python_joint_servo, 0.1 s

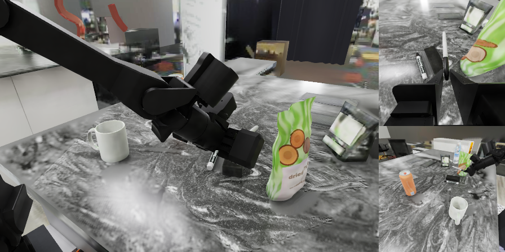R joints -28 91 53 -7 -18 -20, 397 -152 104, 75 -5 -66, -3 -100 4, 10. Camera 27 -372 373, 66 60 -45, 66 -75 -3
arm.servo_j([-0.491, 1.589, 0.933, -0.117, -0.315, -0.341])
arm.gripper.move(0.010)

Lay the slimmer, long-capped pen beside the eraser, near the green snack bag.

arm.servo_j([-0.544, 1.776, 0.951, -0.013, -0.353, -0.380])
arm.gripper.move(0.000)
